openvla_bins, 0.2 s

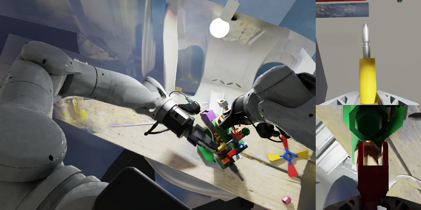R 198 22 736, -13 16 98, -82 54 -20, 14. L 155 124 739, 76 59 -26, -5 -35 -94, 12. Camera 972, 0 -33 -94

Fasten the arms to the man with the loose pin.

128 128 128 128 129 127 0 132 125 129 131 129 128 0
